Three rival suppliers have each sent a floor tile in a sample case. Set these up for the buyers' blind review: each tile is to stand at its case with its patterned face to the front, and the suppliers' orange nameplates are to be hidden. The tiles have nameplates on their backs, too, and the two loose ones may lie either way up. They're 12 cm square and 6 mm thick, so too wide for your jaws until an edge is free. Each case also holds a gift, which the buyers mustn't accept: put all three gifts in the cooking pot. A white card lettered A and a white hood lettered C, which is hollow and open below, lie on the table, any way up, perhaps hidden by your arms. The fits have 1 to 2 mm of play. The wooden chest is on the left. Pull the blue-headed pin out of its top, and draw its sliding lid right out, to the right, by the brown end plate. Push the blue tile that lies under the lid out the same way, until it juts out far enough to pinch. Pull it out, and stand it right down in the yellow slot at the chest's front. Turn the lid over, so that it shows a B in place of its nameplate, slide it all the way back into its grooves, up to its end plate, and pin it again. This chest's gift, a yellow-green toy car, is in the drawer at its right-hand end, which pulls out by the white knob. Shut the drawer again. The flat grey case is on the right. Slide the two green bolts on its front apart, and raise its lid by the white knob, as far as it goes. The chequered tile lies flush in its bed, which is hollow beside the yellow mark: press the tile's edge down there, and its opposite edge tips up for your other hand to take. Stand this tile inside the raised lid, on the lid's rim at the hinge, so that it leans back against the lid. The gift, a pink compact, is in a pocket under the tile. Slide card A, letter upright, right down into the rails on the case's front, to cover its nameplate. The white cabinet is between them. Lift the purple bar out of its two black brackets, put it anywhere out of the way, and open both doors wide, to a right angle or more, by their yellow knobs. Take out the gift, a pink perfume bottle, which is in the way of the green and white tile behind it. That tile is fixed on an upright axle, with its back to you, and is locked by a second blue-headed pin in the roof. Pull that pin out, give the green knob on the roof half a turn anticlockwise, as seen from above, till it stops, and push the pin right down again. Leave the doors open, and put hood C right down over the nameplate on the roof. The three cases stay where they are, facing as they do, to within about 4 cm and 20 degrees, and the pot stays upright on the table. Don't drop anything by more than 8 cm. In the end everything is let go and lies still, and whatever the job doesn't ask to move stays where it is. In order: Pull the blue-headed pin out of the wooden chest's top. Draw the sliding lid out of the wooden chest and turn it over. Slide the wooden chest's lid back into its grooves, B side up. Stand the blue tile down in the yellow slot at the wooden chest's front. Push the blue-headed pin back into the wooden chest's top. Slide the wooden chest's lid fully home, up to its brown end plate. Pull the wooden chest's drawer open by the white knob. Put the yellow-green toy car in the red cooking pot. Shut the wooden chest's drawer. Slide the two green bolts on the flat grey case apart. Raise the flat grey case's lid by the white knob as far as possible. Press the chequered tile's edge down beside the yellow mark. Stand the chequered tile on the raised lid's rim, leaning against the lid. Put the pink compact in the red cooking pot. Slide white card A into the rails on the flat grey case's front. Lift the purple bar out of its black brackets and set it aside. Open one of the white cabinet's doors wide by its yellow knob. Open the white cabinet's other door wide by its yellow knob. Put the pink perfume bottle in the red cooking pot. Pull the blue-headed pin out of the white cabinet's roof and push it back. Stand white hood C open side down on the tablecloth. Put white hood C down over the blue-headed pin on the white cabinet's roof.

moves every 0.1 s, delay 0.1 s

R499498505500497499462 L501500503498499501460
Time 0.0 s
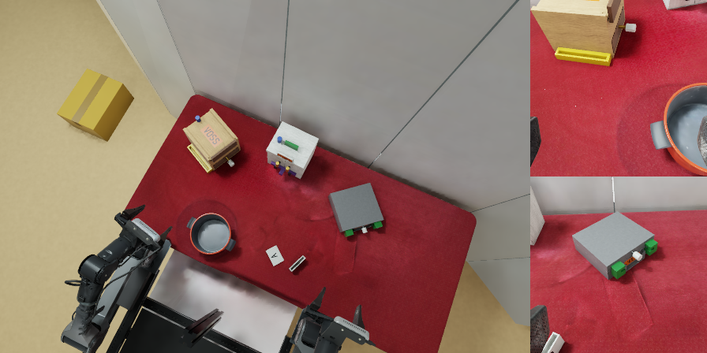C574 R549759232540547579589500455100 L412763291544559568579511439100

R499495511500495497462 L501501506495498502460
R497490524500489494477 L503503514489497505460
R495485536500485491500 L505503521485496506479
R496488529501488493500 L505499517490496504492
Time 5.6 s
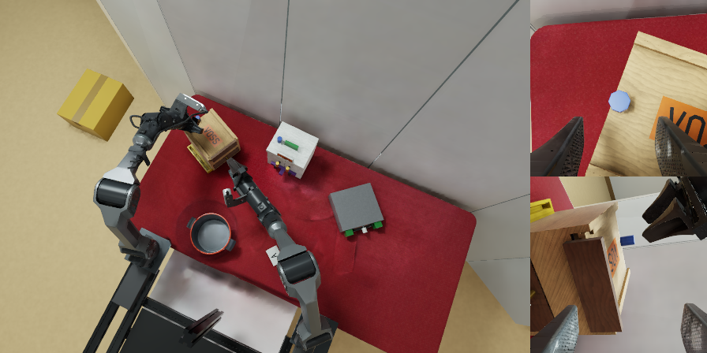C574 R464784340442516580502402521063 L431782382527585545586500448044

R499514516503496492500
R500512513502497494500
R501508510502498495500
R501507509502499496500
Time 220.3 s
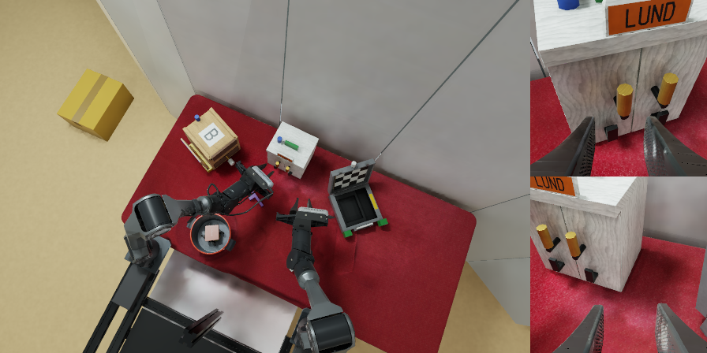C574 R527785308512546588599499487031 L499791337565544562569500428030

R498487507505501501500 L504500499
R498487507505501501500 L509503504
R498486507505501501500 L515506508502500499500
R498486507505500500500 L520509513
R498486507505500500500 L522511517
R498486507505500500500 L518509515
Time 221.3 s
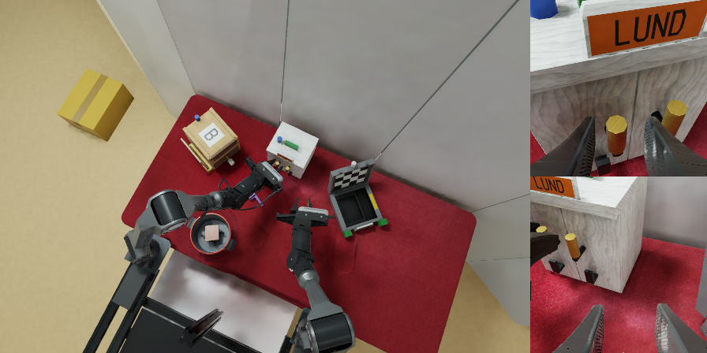C574 R527784308512546588599499487031 L507794343565542563570500428030

R499491504504500500500 L502503500500501501477
R499493503 L502503500500501501491
R499495502 L502503500500501500495
R499495502 L502503500500501500495
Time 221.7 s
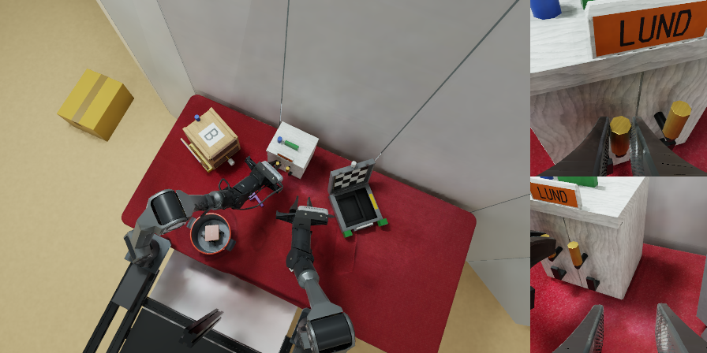C574 R527783309513544589599499487031 L507794343565542563570500428012

R499495502 L503503499500501500495
R499495502 L500503497500502501490
R500495502 L496503496499503502490
R499495502 L489503494498505503490
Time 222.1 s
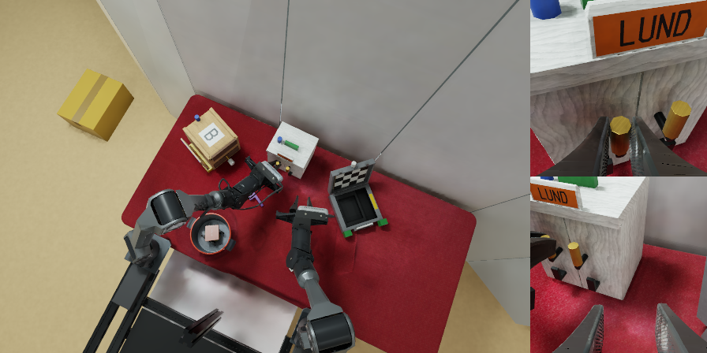C574 R527783309512544589599499487031 L507794343565542563570500428012

R499495502 L483504491497507505490
R500495502 L479504491496508506490
R500496502 L477504493495508507490
R500496502 L476504497495508507490
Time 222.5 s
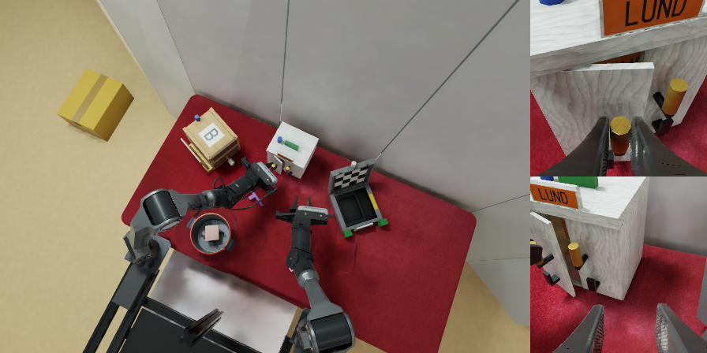C574 R527783309512544589599499487031 L502795341568546557565500424012

R500496501 L475504500495508507490
R500496501 L475504503496508507490
R500496501 L475504506496507507490
R500496501 L477504510496506507490
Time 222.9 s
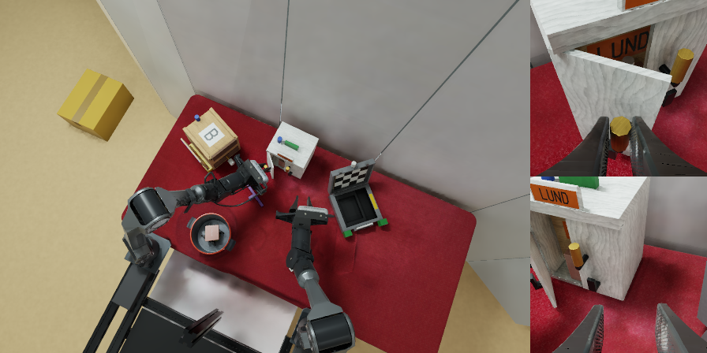C574 R527783309512544589599499487031 L496795340570552549557500418012

R500496501 L478503512496506507490
R500496502 L480504514497506506490
R500496501 L481503516497505505490
R496499507 L484503519498505504490
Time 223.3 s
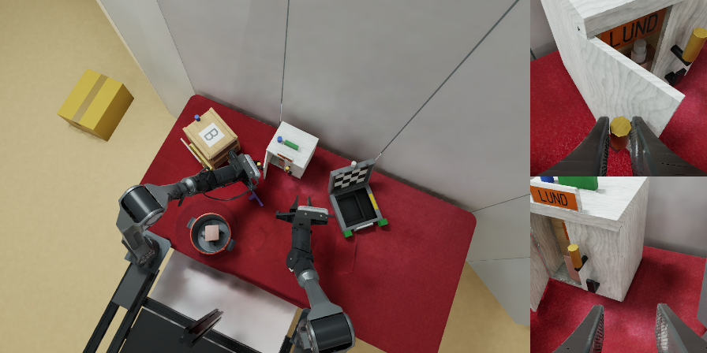C574 R527783309513543589599499487031 L490795343571557541550500413012

R493501512 L486503522499505503490
R486506523 L490503519499504502490
R482512530 L495503514500504502490
R485512526 L498503508500503501490
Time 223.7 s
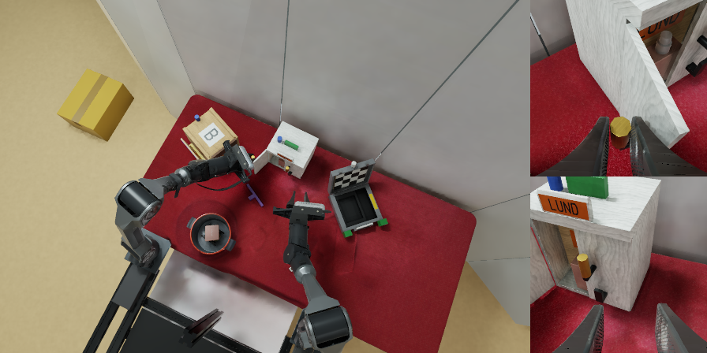C574 R523783315512542590599499488031 L485795349571560537546500411012

R485513526 L500503504
R483514529 L501503502
R485513525 L501503502
R488511520500501500500 L501503501500501501514
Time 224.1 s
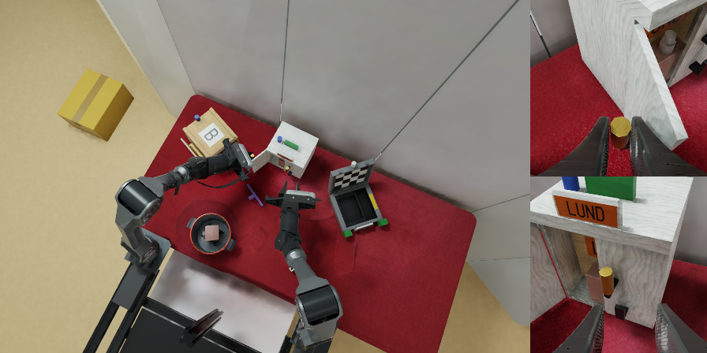C574 R517787324511542590599500488031 L484795351572560536545500411012

R491510516 L501503500500501501512
R495507510 L497500498500501500508
R498504505 L493496496
R500503501 L489492494
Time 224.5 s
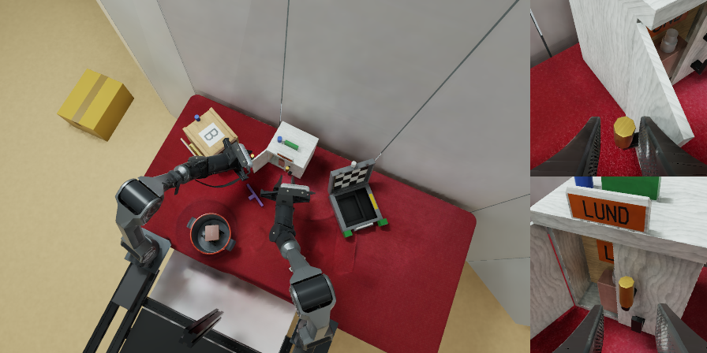C574 R514789329512542590599500487031 L484795351571560535544500410023

R501502500 L487488492
R500503500 L489488492
R501503500 L491490493
R501503500 L492492494
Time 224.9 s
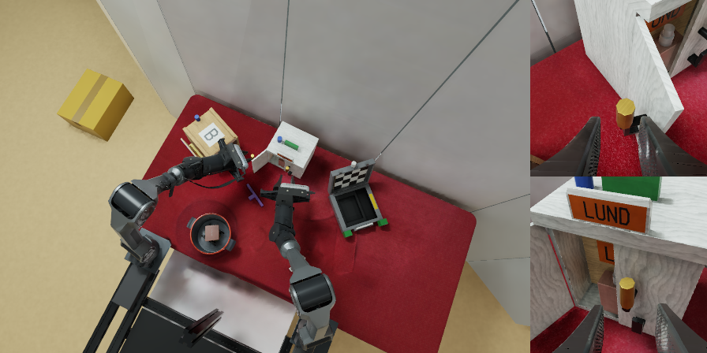C574 R514789329512542590599500487031 L480792349571560536544501410023

R501503500 L493492494
R501503500 L493493494
R501503500 L493493494
L494494495
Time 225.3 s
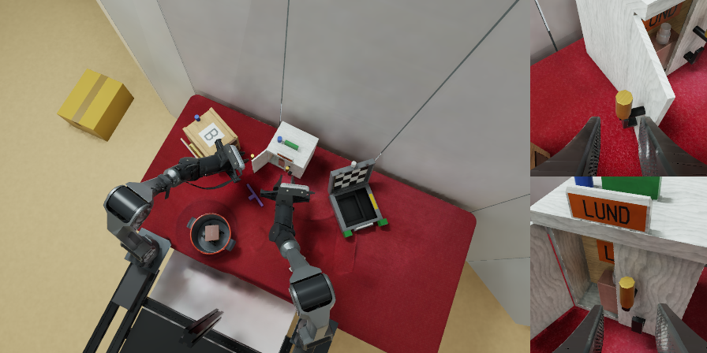C574 R514790329512542590599500487031 L478790348571560535544501410023

L496495496
L499496497
L500497497
L500498498
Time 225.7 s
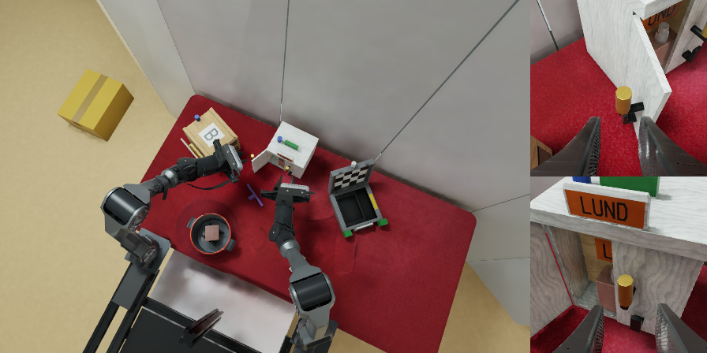C574 R514790329512542590599500487031 L477790348571560535544501410023

L500498498
L500498498
L500498498
L500498498
L500498498
L499498498
L499498498
L500498498
L500499498
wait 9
R500503507500501500500
R501507514
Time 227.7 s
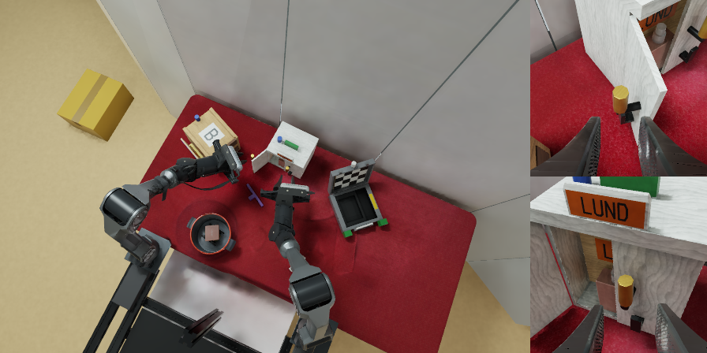C574 R514790330512542590599500487031 L477789347572560535543500410023

R503511521500503500500
R505513525500503500500
R506511521
R508507514
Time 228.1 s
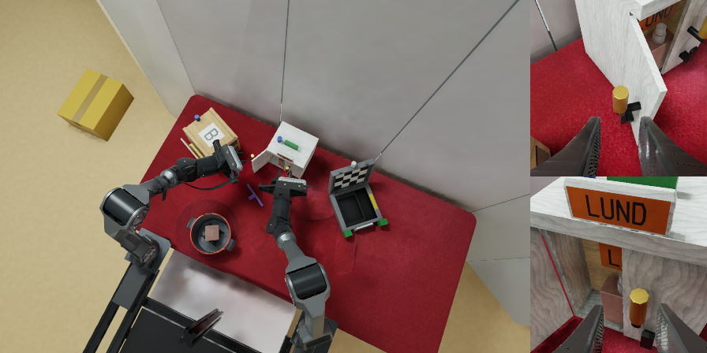C574 R513794336514542590599500485031 L477789347572560535544500410023

R507504507
R504502503
R503501501500500500478
R503501500500500500478
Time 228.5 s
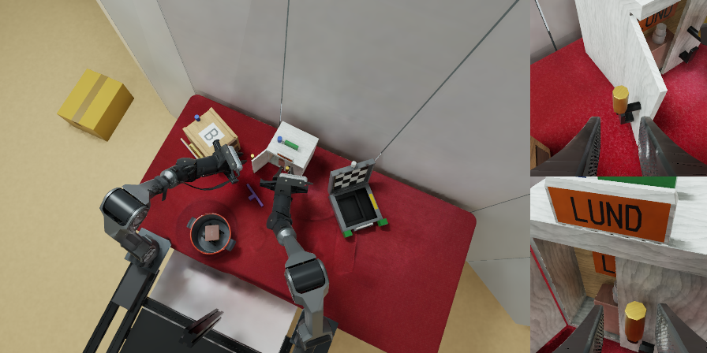C574 R514795339515541590599500484024 L477789347572560535544500410023

R503501500499500500490
R502501500
hold
hold
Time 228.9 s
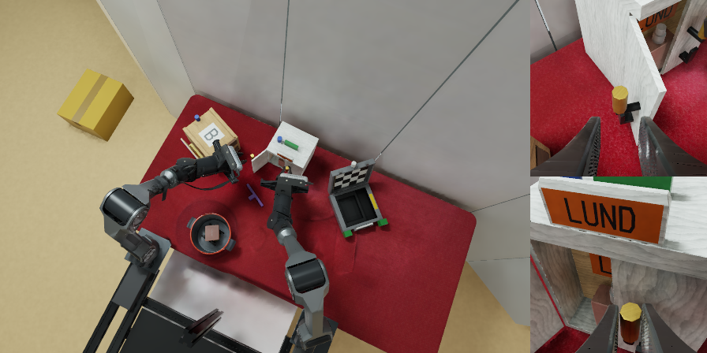C574 R515795339515541590599500483013 L477789347572560535544500410023

R502501496500498500490
R502501492500496499490
R503502485499493499504
R504502478499490499500
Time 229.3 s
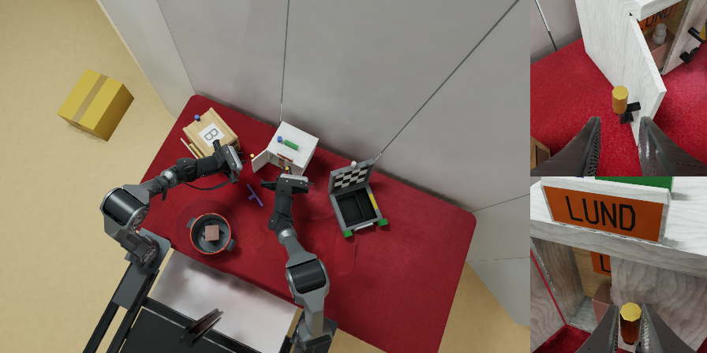C574 R515795338513541590599500485013 L477789347572560535544500410023

R508502475499489499490
R511502475499489499490
R515502477499489499504
R519502478499489499500
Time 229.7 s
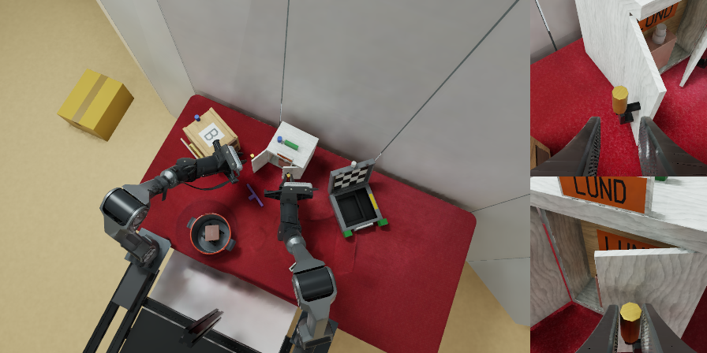C574 R516795331503541591600500497013 L477789347572560535544500410023

R522502480499489499490
R525502482499490499490
R528502486499490499504
R530502489499490499500
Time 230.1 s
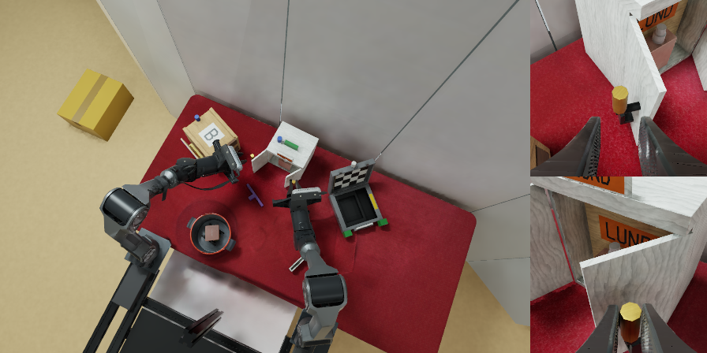C574 R521795326490541591599500511013 L477789347572560535544500410023

R531502494499491499490 L504500493498501499540
R531502496499491499490 L509500486496502496540
R525501498499493499504 L515500475494503492531
R520501500499495499500 L522499465493505488511
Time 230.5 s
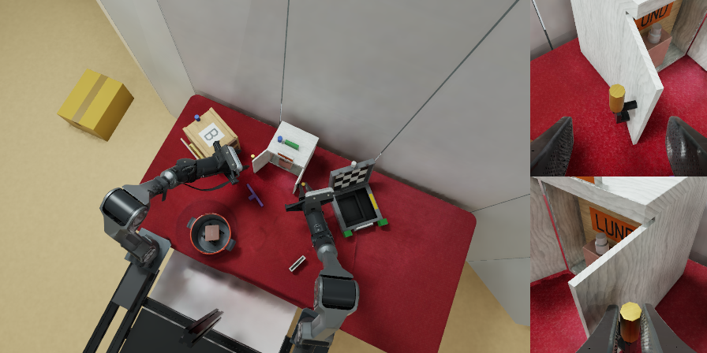C574 R530795324480541589598500522013 L478789345573559533544496410062

R511502501499496499500 L522498466494505488500
R505502500500497499490 L522494466495503485500
R503501499 L521492464496501482500
R502501499500499500504 L516493471497500485500
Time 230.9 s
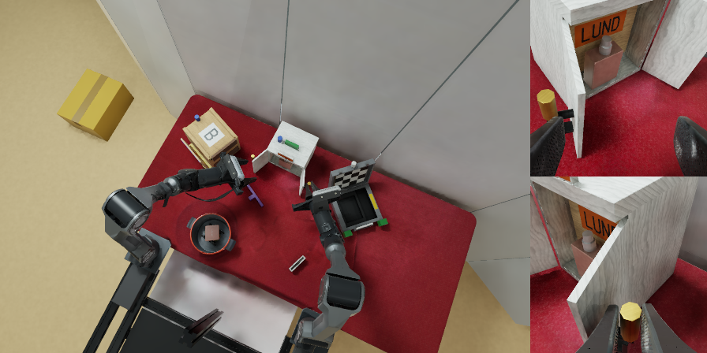C574 R533795325477542588597500525013 L484788333583550526539482410069

R502501499500499500514 L510491477500496485500
R501501499500499500512 L506491479501492484500
R503499494500499500507 L498492486505488485500
R504496489 L491492496509484487500
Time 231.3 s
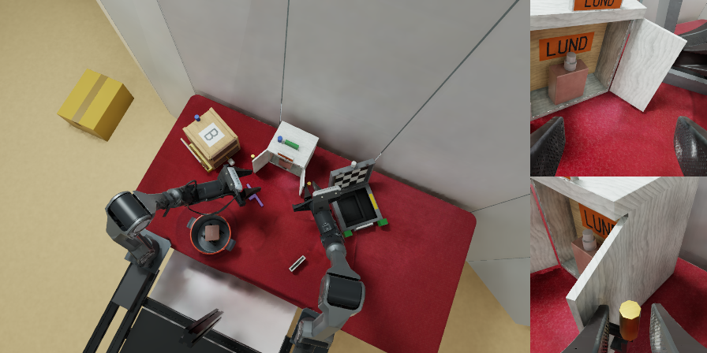C574 R534795324477542588597499526024 L487785325589534531541473413069

R505494484 L494496506509485492500
R504491482 L499501510508488497500
R503490484 L503504509506492500500
R503491486 L504505507504495501500
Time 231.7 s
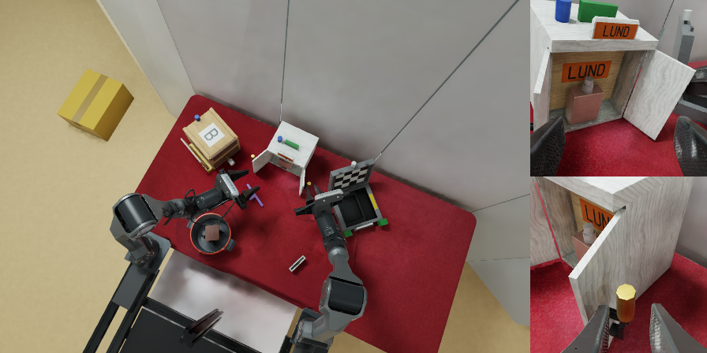C574 R535794321477542588596498526024 L486783326585522547552476418069

R502493488 L506504506504496501500
R502494488 L507502505504497500500
R502493488 L507502505504497500500
R502493488 L507502505504497500500
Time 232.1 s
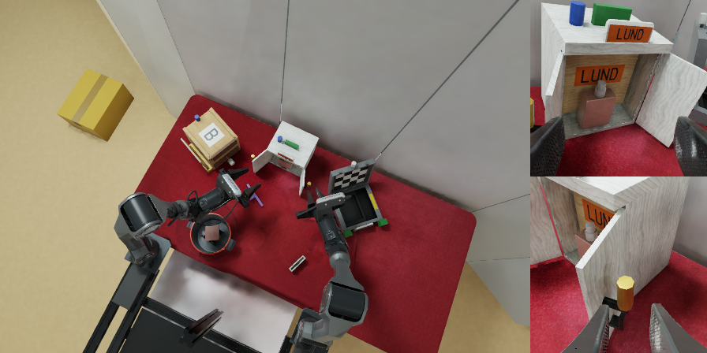C574 R536792318477542588596498526024 L486784328582521553557478421069

R501494491 L506502503503498500500
R500496493 L505502501
R500497495 L504502500
R500497496 L504502499
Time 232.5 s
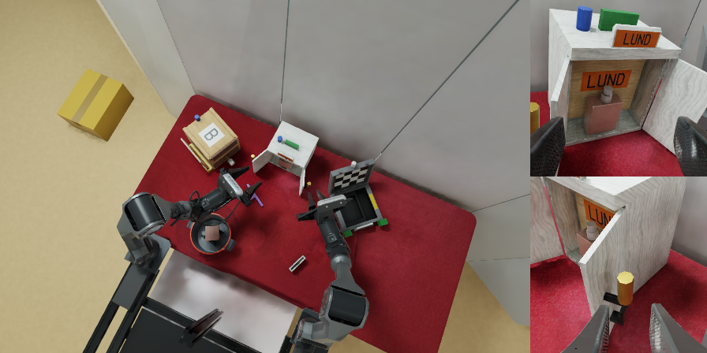C574 R536792316477542588596498527024 L487784330580519556559479422069

R500497496 L505502499
R500497496 L504502499
R500497496 L504502499
R500497496 L504502498
R500497496 L504502499
R500497497 L504502499
R500498498 L504502498
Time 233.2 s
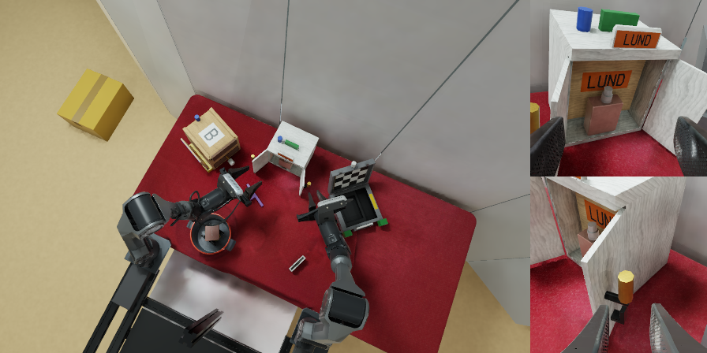C574 R536791315476542588596499526024 L487784330580519556559479422069

L504502498
L504502499
L504502499
R500499490498501498540 L516508507504496502500
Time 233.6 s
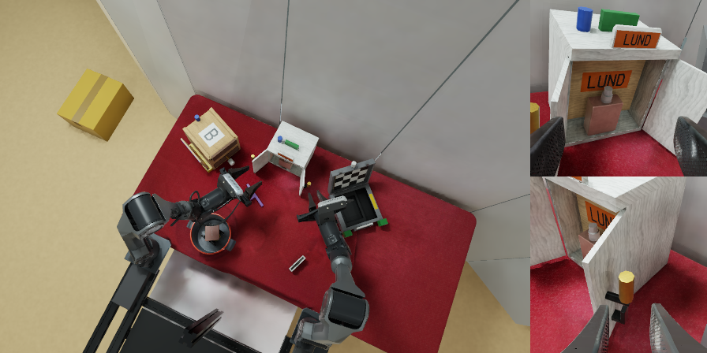C574 R536791315476542588596499526024 L487784330580519556559479422069

R501497480496501496540 L527513515506491503500
R502498476495501495540 L531515518508488503500
R500504476492501492530 L530521515507486504500
R497509477490501489516 L530527511507484505500
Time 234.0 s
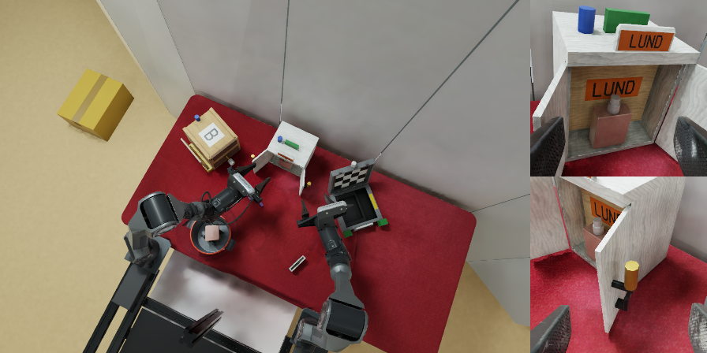C574 R536789309478544587596496526078 L494787334574517565567485428069

R497511480490502489500 L527527508506486505500
R493513480488500488500 L523532502504486507500
R493514479487501487500 L520536497503486508500
R494513481488501488500 L517534494502488507500
